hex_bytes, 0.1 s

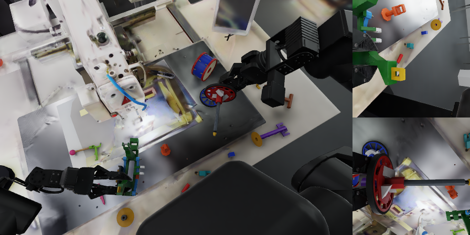R 145 528 332, -45 89 9, -87 -46 18, 20. L -161 667 49, 87 50 -3, -3 0 -100, 23. Camera 757, 0 92 39, 100 0 0

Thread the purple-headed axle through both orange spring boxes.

800800800800800800FFF7E27F381A80580280BFFF
